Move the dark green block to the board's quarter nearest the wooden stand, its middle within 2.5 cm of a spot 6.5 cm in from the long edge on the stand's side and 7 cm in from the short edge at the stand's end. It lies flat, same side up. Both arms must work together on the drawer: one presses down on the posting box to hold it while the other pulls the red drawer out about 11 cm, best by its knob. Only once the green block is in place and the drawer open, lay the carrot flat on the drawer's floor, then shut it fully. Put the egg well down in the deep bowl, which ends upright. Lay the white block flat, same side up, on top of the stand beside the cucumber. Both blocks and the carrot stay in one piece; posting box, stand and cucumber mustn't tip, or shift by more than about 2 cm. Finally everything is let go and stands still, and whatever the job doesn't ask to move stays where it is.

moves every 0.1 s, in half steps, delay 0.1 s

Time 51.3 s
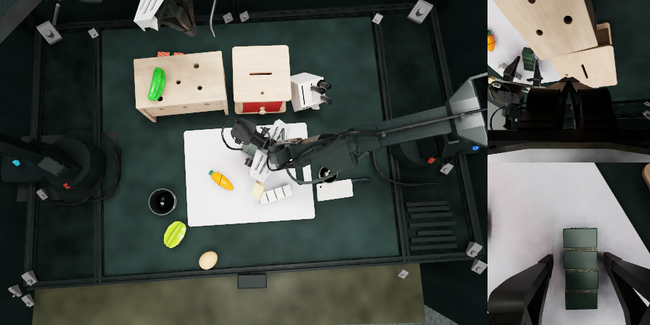C582 R505677284461590520547501588055 L473625335542587476530512595000

R500504500
hold
R498504498
R498504498
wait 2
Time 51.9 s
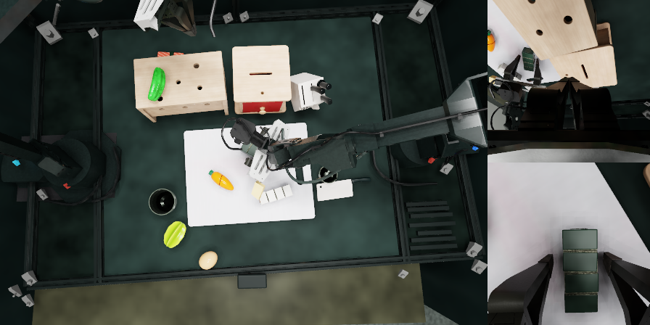C582 R505677284461590520547501588055 L473625335542587476530512595000

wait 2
R500472500
R500448498
R506428495
R509418489
